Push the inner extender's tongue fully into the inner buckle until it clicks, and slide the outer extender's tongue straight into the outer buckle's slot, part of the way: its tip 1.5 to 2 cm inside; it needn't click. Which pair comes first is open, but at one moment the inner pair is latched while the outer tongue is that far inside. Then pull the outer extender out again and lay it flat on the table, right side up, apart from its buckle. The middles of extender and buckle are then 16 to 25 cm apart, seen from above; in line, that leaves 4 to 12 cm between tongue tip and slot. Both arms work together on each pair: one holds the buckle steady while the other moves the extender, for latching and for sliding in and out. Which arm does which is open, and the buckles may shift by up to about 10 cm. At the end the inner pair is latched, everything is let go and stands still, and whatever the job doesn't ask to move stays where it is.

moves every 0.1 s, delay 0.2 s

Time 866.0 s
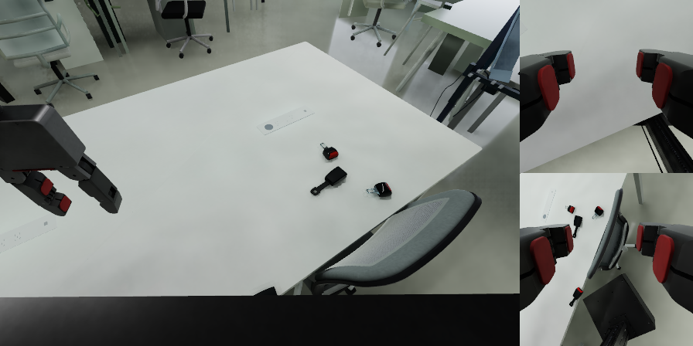C552 R619579285496582557577538450106e666540210 L389637334502600500600498500106e351573302 E500552

R500502506499501501500 L504501498500502500500
R500503513 L509501496499504499500
R500506525497503502500 L517501492498507498500e494489499
R500509534495505503500 L524502488498510498500e494486500
R500513545494507504500 L533503484498513497500
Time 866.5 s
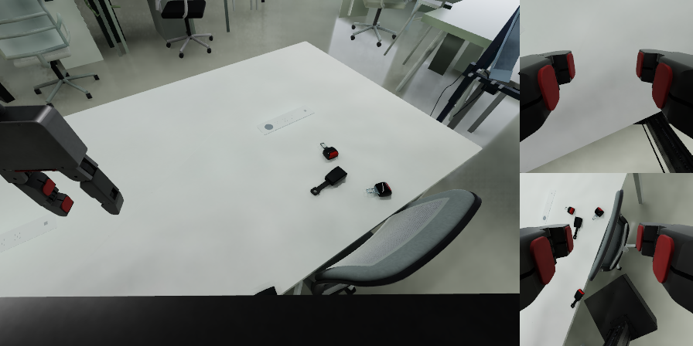C552 R619580289496583556576539448106e666538211 L392637333503600499600497496106e352573303 E500552

R500517554493508505500 L539504481498516496500
R500521557493508505500 L545505479498518495500
R500523557493508504500e486455524 L546505478498519495500e516500509
R499525557492508504500e482452533 L547506477498519495500e517500510
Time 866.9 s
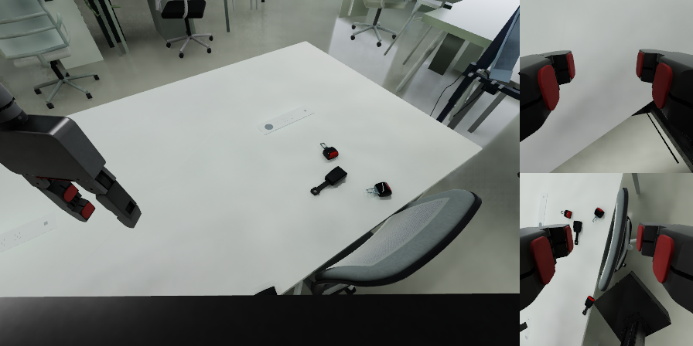C552 R618586310495587548567538437106e665527218 L406638327507600496597492476106e354571305 E500552

R499526556492509504500 L546506478499519496500
R499529555492509503500 L547507479500519495500
R499531554492509503500 L547508478500519495500
R498534552492509503500 L546510478501518495500
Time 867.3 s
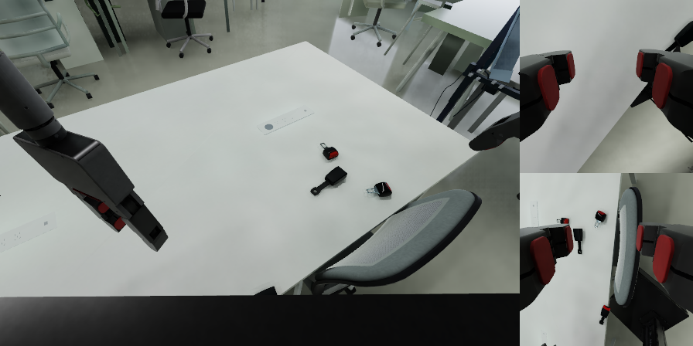C552 R617596334495592539556535425106e658510234 L426641317512599491585485450106e363573309 E500552

R497536550492509503500 L546511479502518495500
R497541546492509503500 L546512479503519495500
R497545543492509503500 L546513480504519495500
R497550538492509502500 L546515480504518495500e539525498
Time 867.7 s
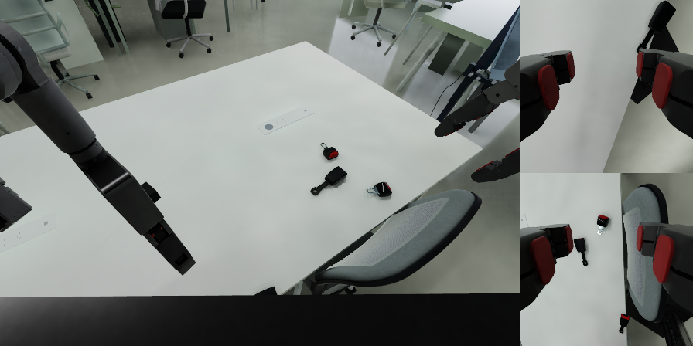C552 R617611357496596529543528414106e648503261 L446645308516598489567481428106e376579312 E500552

R496553533493509502500 L546516480504518494500e540529494
R496556527492509502500 L545519481505518494500
R496558524492509501500 L544521482506518494500
R496561519492509501500 L542525483507517493500
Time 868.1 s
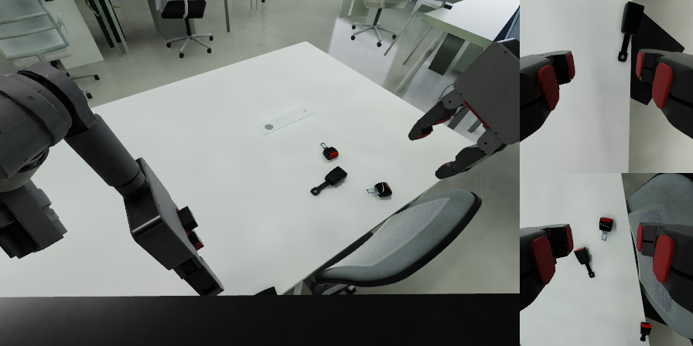C552 R616631373496598519530519406106e638512286 L466652300521597490542482411106e391588312 E500552

R496562515492509501500 L541528485507516493500
R496562510494506501500e477548532 L535531488507512494500e544567460
R495558507496504501500e480549523 L531531488506507494500e552574447
R497547505498503500500 L522529492505503495500
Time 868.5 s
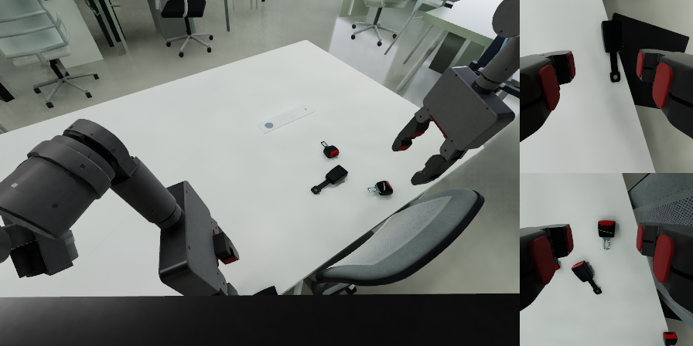C552 R614654382496600509517509402106e627528304 L483660294527596494517489402106e401597306 E500552

R497538503e491527510 L515524494504500495500e538547427
R498526502 L509518496502499496500e523528447
R500517501 L504513497501498497500e510515467
R500508500 L502506500
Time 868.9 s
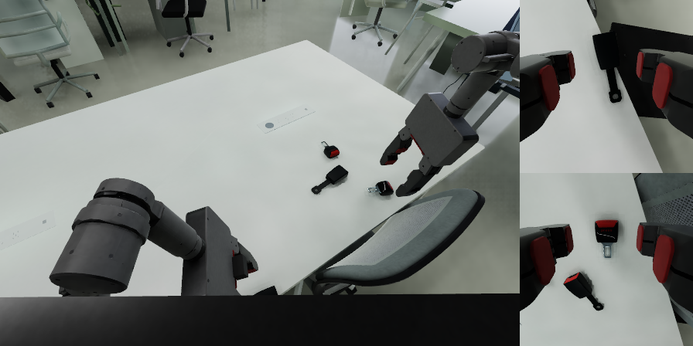C552 R613673383496600506513507401106e622540311 L493672290533594497510494401106e420622278 E500552

R500502500 Le499501499
Le490498513
Le487498518
Le487497518
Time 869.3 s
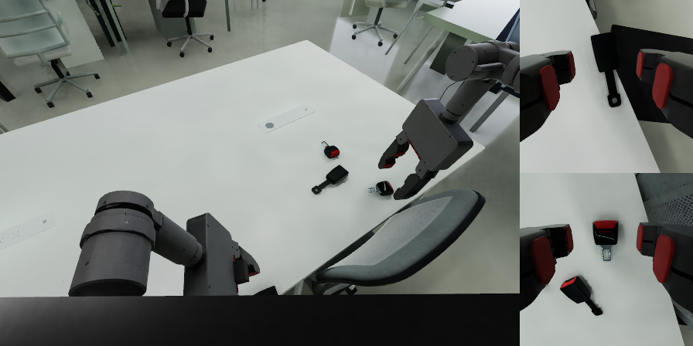C552 R613676383496600506513506401106e621543311 L494674291534594499511495401106e425626267 E500552

Le488498517
Le488498517
R501505501 L504503501
R501510501499499500500 L509507502
R501516501499498500494 L512513502500501500494
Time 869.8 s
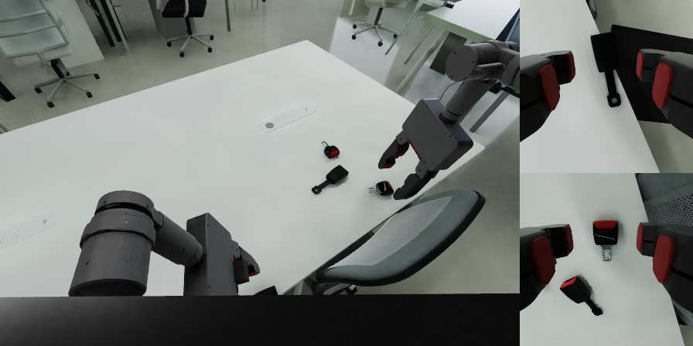C552 R613676384496600506513507401106e621544312 L494674291535594499511495401106e425626267 E500552

R501519500500498500494 L514518503500501500494e485501513
R500518500500499500489 L512518502500501500489e485502511
R500516501500500500492 L508516501500501500489
R501512500500500500512 L506513500
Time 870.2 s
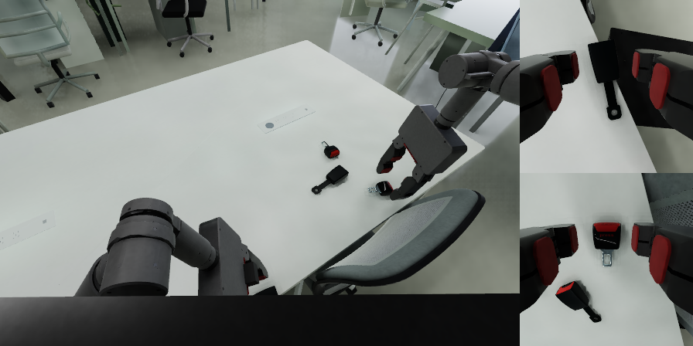C552 R613682384496600506515506401082e619548313 L499680291535594498511494401089e422627268 E500552

R499510500 L505511500
R500507501 L503507500
R500504501500500500506 L502505500
R500502500500500500494 L501503500500500500489
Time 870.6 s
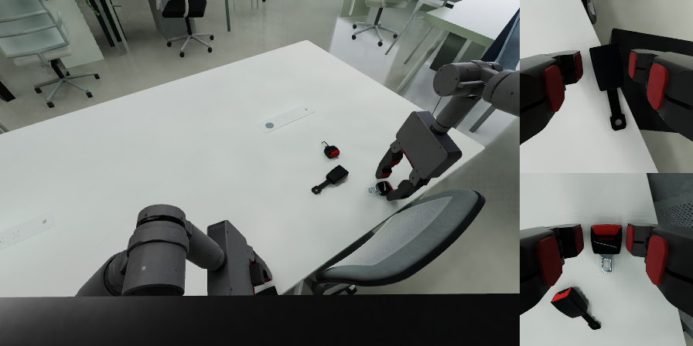C552 R613687385496600506515506401080e618552313 L502685292535594498510494401084e420627268 E500552

R500501500500500500489 L500501500500500500489
R500500500500500500489 L500500500500500500489
R500500499500500500489 L500500500500500500489
R501500500500500500489 L500500500500500500489
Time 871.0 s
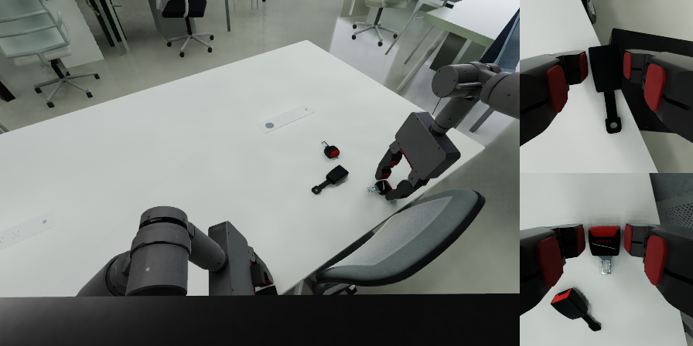C552 R613688385496600506515506401066e618553314 L502686292535594498510494401063e419628268 E500552

R500500500500500500489 L500500500500500500489
R500500500500500500489 L500500500500500500489
R500501499500500500489 L500500500500500500489
R500500500500500500489 L500500500500500500489
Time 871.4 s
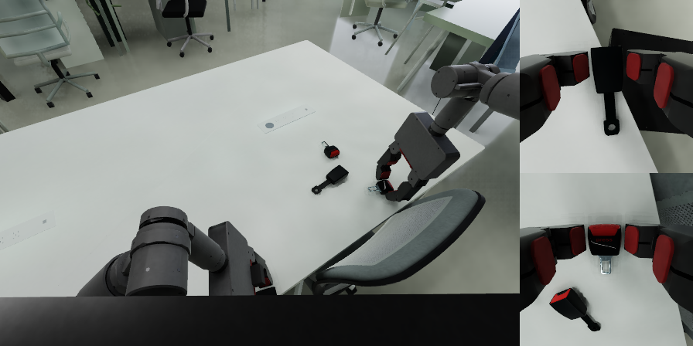C552 R613688385496600506516506401044e617553314 L502686292535594498510494401041e419628268 E500552

R500500500500500500489 L500500500500500500489
R500500500500500500489 L500501500500500500492
R500500500500500500494 L500500500500500500495
R500500500500500500494 L500500500500500500495
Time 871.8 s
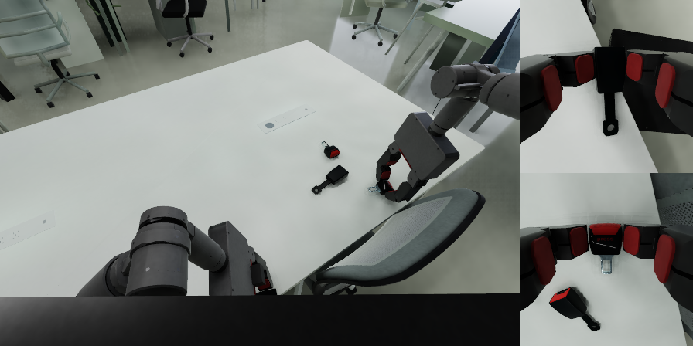C552 R613688385496600506516506401033e618553314 L502686292535594498510494401025e419628268 E500552

R500500500500500500494 L500500500500500500495
R500500500500500500504 L500500500500500500504
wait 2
R497497498500500500490 L500500501500499500490
R495492496 L500499502
R489487491 L499497504
R483483487 L498496505500498501490
R474481480 L498497508500497501490
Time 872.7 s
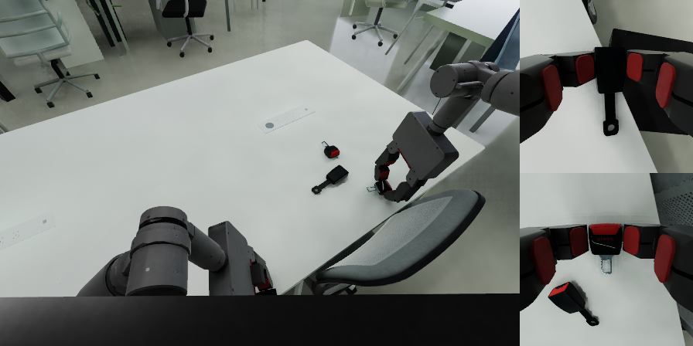C552 R610686383496600505516506402033e619549313 L502686292535594498511494401025e419627268 E500552

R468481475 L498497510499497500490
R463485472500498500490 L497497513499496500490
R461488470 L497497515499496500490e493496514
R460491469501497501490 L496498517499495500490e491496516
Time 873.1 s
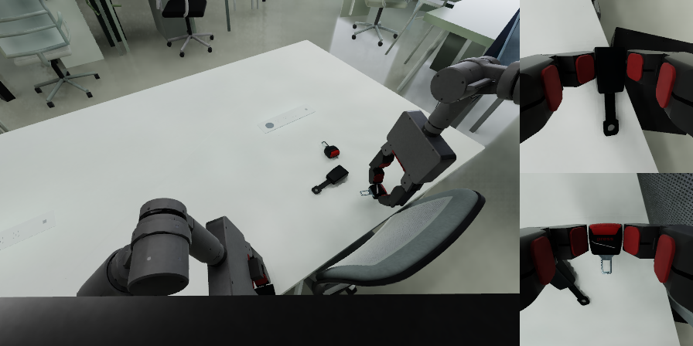C552 R598679373496600505516506402033e622535309 L501685295534594499515493401025e420627270 E500552

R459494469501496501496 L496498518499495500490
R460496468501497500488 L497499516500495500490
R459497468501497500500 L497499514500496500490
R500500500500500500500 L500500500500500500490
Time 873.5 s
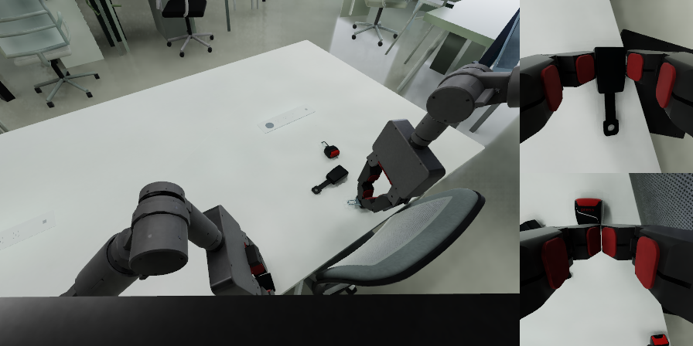C552 R581675359494600506520507402003e620525306 L499684302534594500522492403025e419625274 E500552

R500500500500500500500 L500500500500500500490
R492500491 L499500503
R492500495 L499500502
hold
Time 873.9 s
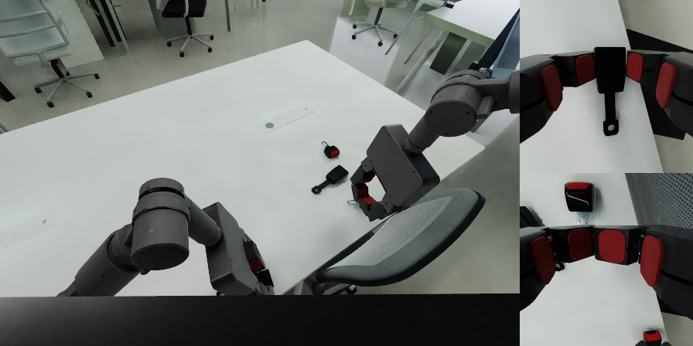C552 R576675354495600506521507402000e617521305 L498684304534594500524492403025e418624275 E500552

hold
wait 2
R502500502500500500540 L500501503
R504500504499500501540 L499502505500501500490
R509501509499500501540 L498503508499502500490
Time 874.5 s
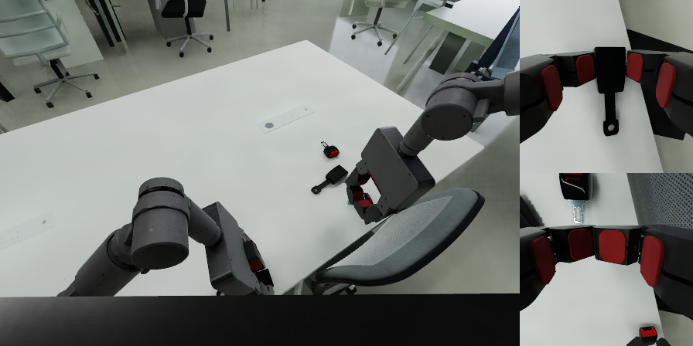C552 R574675353494600506522507403003e616521306 L498684305534594500524492403025e418624275 E500552

R513501512498501501540 L497504510499502500490e486495515
R517501516497501502540 L498503508e485496515
R520502518497501503531 L498502505500501499490
R520502518497501503537 L500499501500501499540
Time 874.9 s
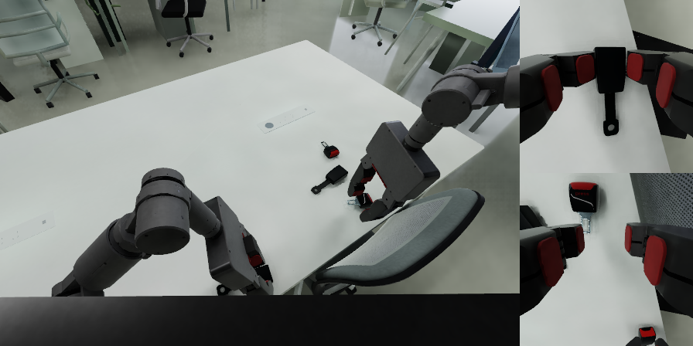C552 R579675359493600504521506402076e619525307 L498685308534594499522491403025e416623279 E500552

R518502517497501503506 L500497499500500500540
R516502514497501502500 L500496498500500500540
R514501512497501502500 L501496498500500500540e496496508
R510501509 L500496499500500500536e495495509
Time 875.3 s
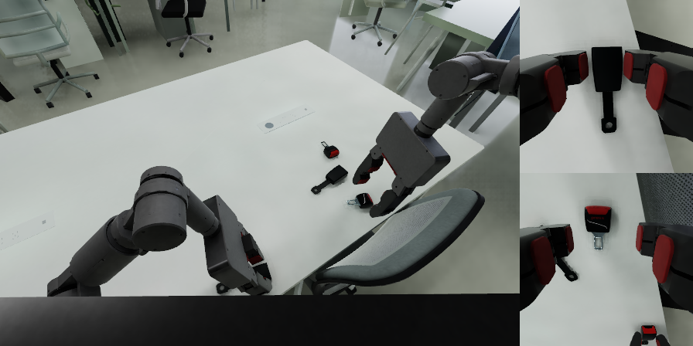C552 R587675367489599500520502402106e622534309 L497685308534594498521490403066e413623280 E500552

R508502507 L500495500500500500513
R505501505499500501500 L494493497503499501500
R503500503 L490490494507497502500
L490491495507497501500
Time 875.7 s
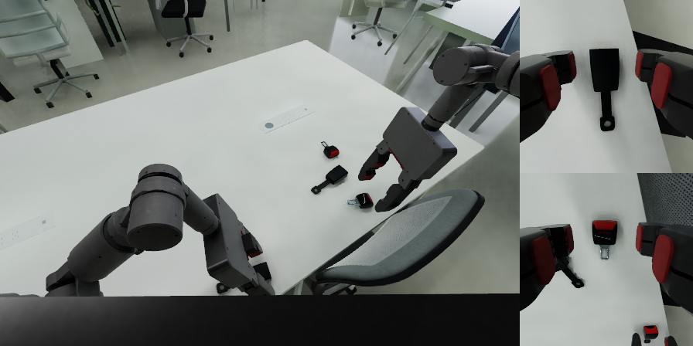C552 R593675371487599498519501402106e621539310 L497682308534594500521492403106e413622282 E500552

L490493495505498501500
L494496498503499501500
L498500499
hold
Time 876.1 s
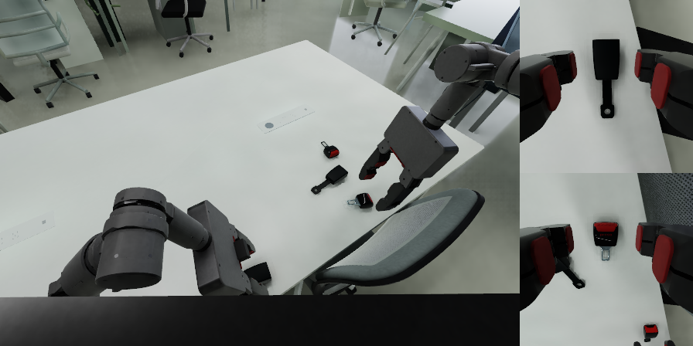C552 R593675371487599498519500402106e621540311 L492679307532594509525501403106e414624279 E500552

hold
hold
R499505500 L502503500
R497510500499501500500 L504506501
R496516499499502500494 L506510501500499500494
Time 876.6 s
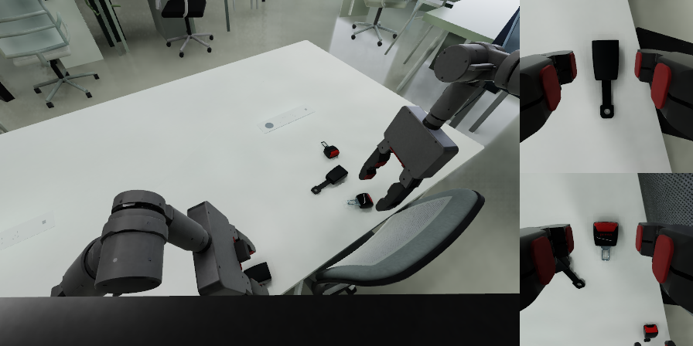C552 R593676371487599497519500402106e621541311 L493678307532594510525502403106e415624277 E500552

R496520499500501500494 L506514501500499500494
R497518499500501500489 L505513501500499500489
R498515499500501500490 L504511501500499500494
R498513499500500500508 L503509501500500500496
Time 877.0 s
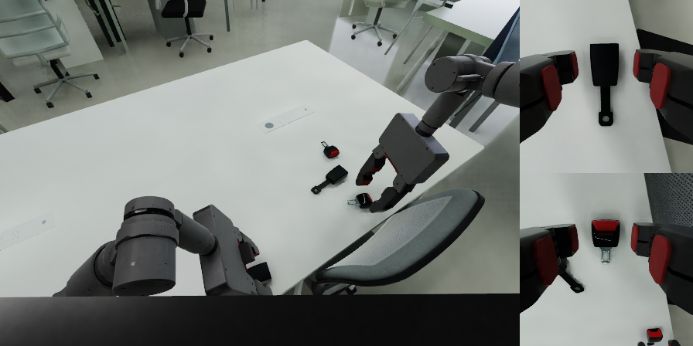C552 R591682371486599497517499401084e619545312 L495682307532594510525502403095e415626274 E500552

R498510500500500500506 L503507501500500500491
R499507500 L502505500
R500504500 L501503500
R500502500500500500489 L500501501500500500489
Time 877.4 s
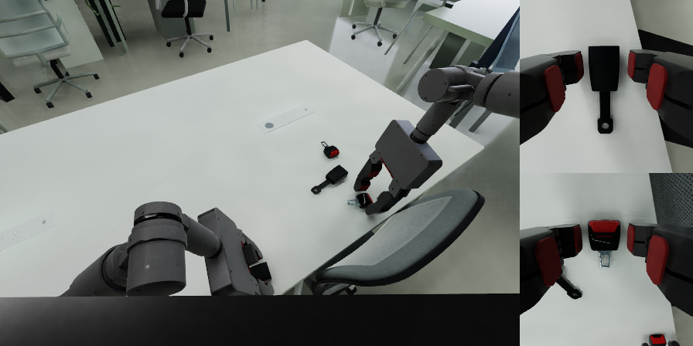C552 R590687370486599497517499401079e618547313 L497686307532594510526502403081e415627273 E500552

R500501500500500500489 L500500500500500500494
R500500500500500500489 L500500500500500500489
R500500501500500500489 L500501500500500500489
R500500501500500500489 L500501500500500500489
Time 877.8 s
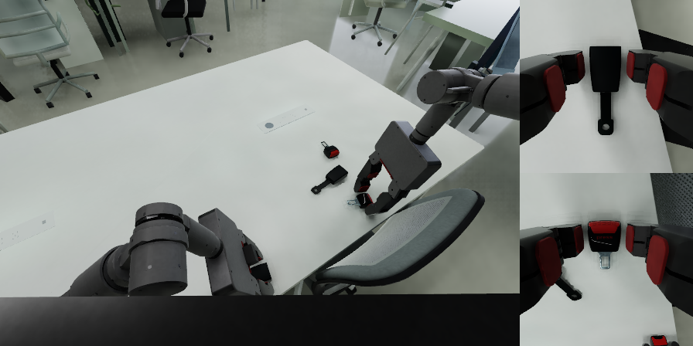C552 R590688370486599497516499401064e618548313 L497686307532594510526502403066e415627273 E500552

R500500500500500500489 L500500500500500500489
R500501500500500500489 L500500500500500500489
R500500500500500500489 L500500499500500500489
R500500500500500500489 L500500500500500500489
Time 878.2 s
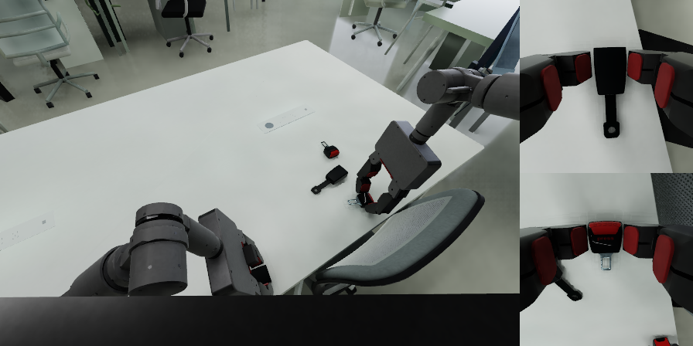C552 R590688371486599497516499401039e618548313 L497686307532594510526502403041e415627273 E500552

R500500500500500500489 L500500500500500500489
R500500500500500500489 L500500500500500500489
R500500500500500500494 L500500500500500500489
R500500500500500500494 L500500500500500500494
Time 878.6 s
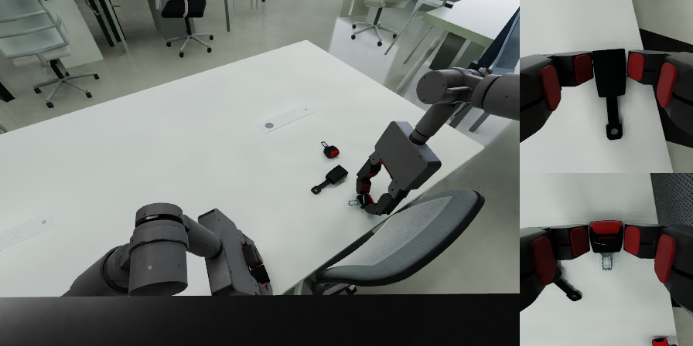C552 R590688370486599497517499401032e618548313 L497686307532594510526502403030e415627272 E500552

R500500500500500500494 L500501500500500500494
R500500500500500500504 L500501500500500500494
L500500500500500500504
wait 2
R497499498500500500490 L500500501500500500490
R494498496 L500499501
R487497492500499500490 L500498503499500501490
R482497489500498500490 L500499505
R476496484500497500490 L501498504
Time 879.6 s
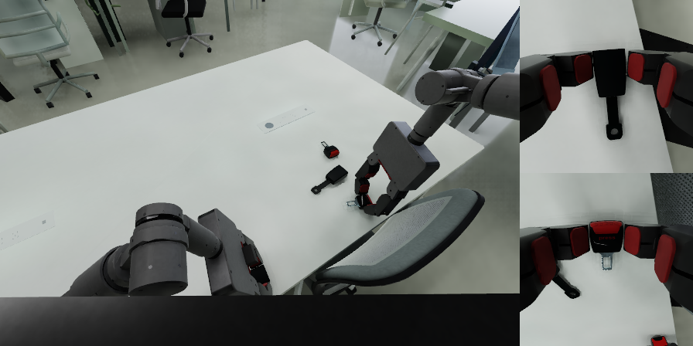C552 R588688369486599496517499402032e618547313 L496687307531594510526501403030e415627273 E500552

R471497480501497500490 L500499504499500501490
R465498477501497500490 L500499503
R461498475500497501490 L501499502
R461498474500496501490
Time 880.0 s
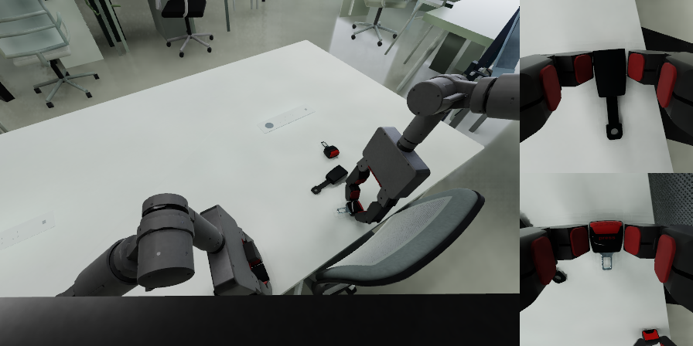C552 R577686361486599496521499402032e617541312 L496687308530595508526500403030e417625274 E500552

R461499474500496500490
R460500473500496500490
R460500473500496500490
R461500473500496500490
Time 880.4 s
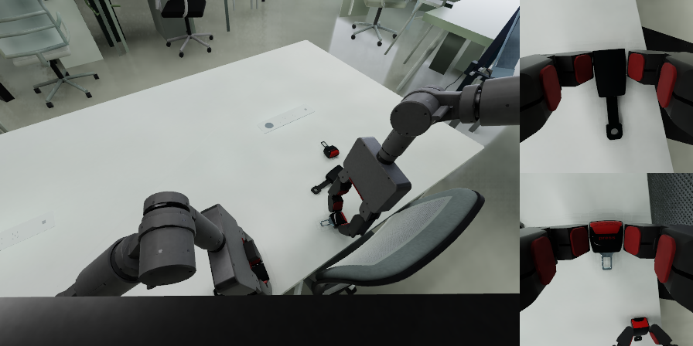C552 R560686349486599495526499403032e611535312 L496687309530595508526500403030e417625274 E500552

R461501472501496501490
R463501471501496501490
R464501471500496500490
R467502473
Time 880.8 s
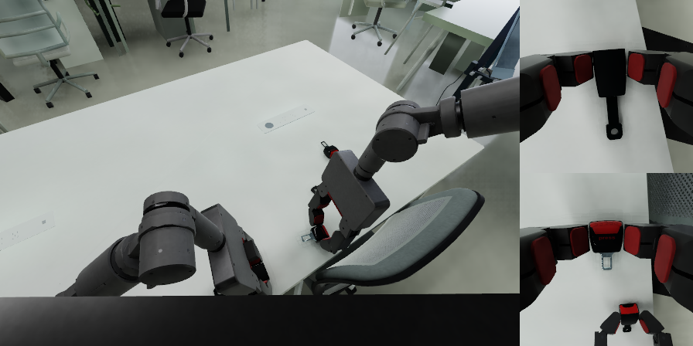C552 R543686337485599495531500405032e601531312 L496687309530595508526500403030e417625275 E500552

R472503473500498500490
R476503476
R479503480
R483502485e492504500
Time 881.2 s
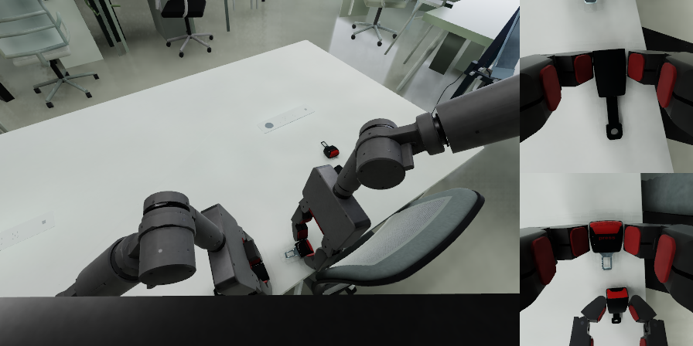C552 R530687325485599494534500406031e591529311 L496687309530595508526500403030e417625275 E500552

R486501488e497506502
R490501492
R494501495
R497501498
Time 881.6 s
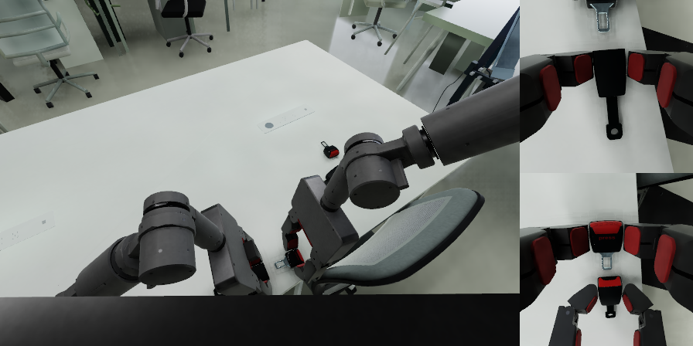C552 R523688319485599494535500406031e586529311 L496687309530595508526500403030e417625275 E500552

Re504504502
Re505503502
hold
hold
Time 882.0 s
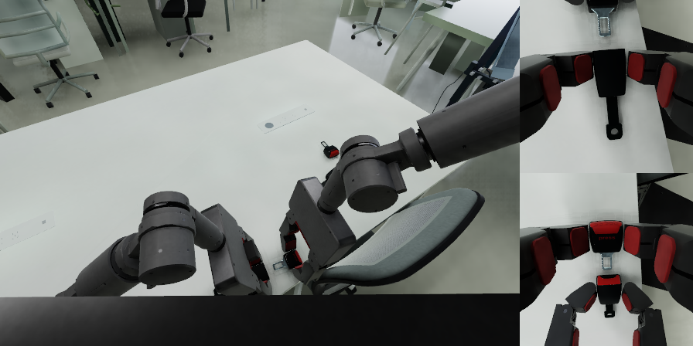C552 R521688318486599494535500407031e585530311 L496687309530595508526500403030e417625275 E500552

hold
hold
hold
R498501499
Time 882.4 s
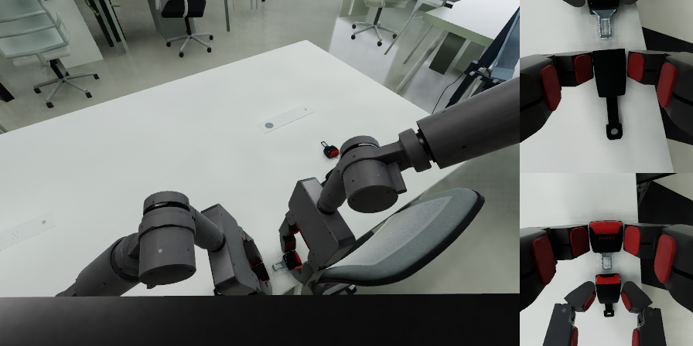C552 R521688318486599494535500406031e585530311 L496687309530595508526500403030e417625275 E500552

R496501499500500501490
R493502498501499501490
R491502497501499501490
R494502498e508511504
R496501499500499501490e511513506
hold
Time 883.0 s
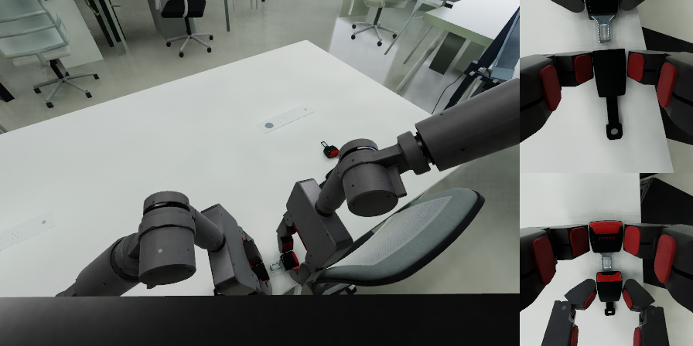C552 R519688317484599495536501407031e585531311 L496687309530595508526500403030e417625275 E500552

R500501499500500500482
R500501500500500500482
R500500500500500500482
hold
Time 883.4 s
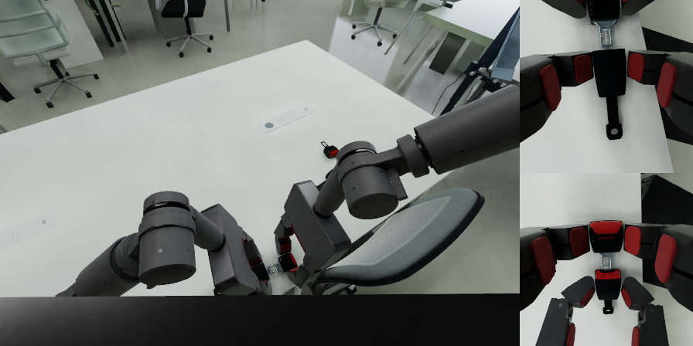C552 R518689317484599495537501407030e586534312 L496687309530595508526500403030e417625275 E500552

R497500500
R495500498
R493500497
R491500496
R491500496e502511503
R492500496e504513504
R492500497
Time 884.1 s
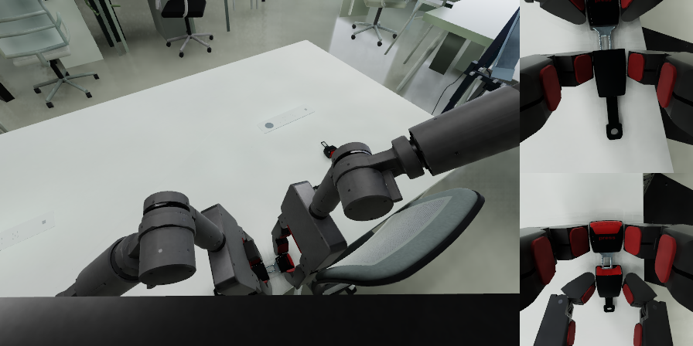C552 R515689315484599495537501407030e585534312 L496687309530595508526500403030e417625275 E500552

R492500497
R492501497
R491500496e500510502
R493500496e503512503
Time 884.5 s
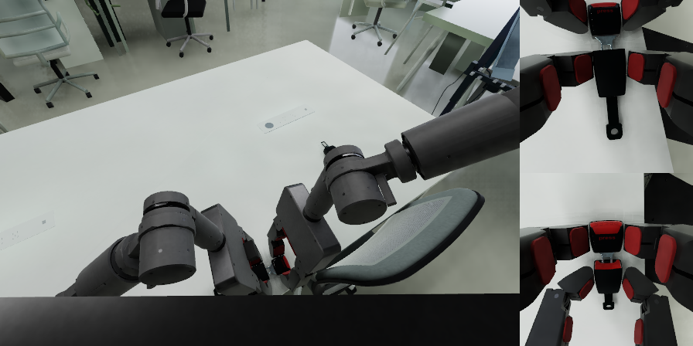C552 R512689314484599495536501407030e584538313 L496687309530595508526500403030e417625275 E500552

R494500497
R497500499
hold
hold
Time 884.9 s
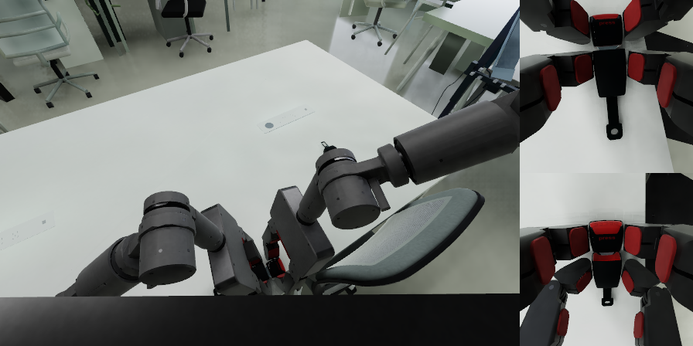C552 R509689313484599495537501407029e584541314 L496687309530595508526500403030e417625275 E500552

hold
R501499500 L499501500
R502497501 L498502499
R502496501500500500540 L498499498500500500540
R501496499500500500540e508505502 L499497498500500500540
R501496499500500500540e509507503 L500496498500500500540
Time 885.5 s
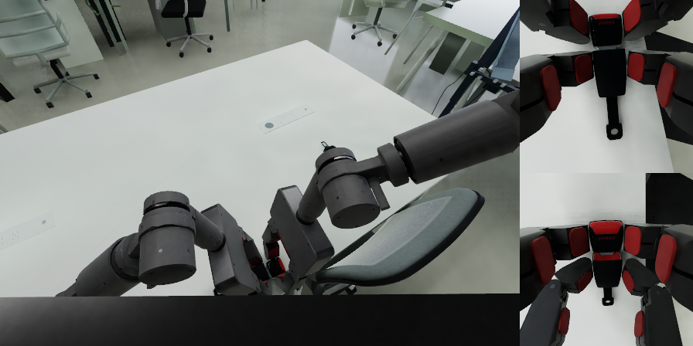C552 R509688313484599495537501407029e584541314 L496686309530595508526500403034e417625275 E500552

R502496500500500500540 L499496498500500500540
R501496500500500500540 L499497499500500500529
R501496500500500500515 L500496500500500500508
R501497500500500500506 L500497500
